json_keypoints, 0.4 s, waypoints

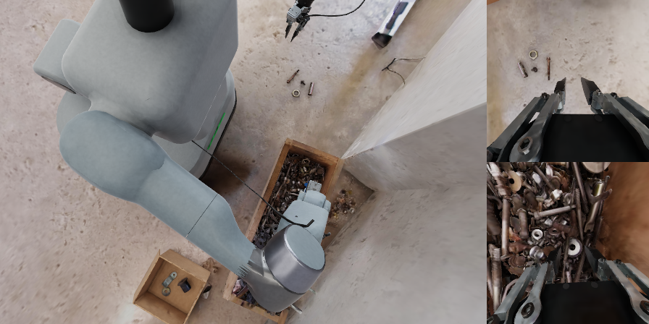R 462 -159 89, 10 -8 -99, 99 4 9, 48. L 145 530 142, -7 -43 -90, -96 28 -5, 29. Camera 237 -201 1121, -6 14 -99, 92 39 0
{"right": {"points": [450.4, -150.0, 208.4, 428.4, -160.8, 86.1, 495.7, -157.9, 92.5]}, "left": {"points": [154.3, 580.7, 250.7, 122.0, 536.4, 141.2, 168.7, 522.7, 143.8]}}

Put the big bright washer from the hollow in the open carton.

{"right": {"points": [451.5, -151.0, 205.7, 429.3, -162.2, 83.5, 497.0, -159.0, 89.9]}, "left": {"points": [154.3, 580.5, 250.7, 121.9, 536.4, 141.2, 168.7, 522.7, 143.7]}}
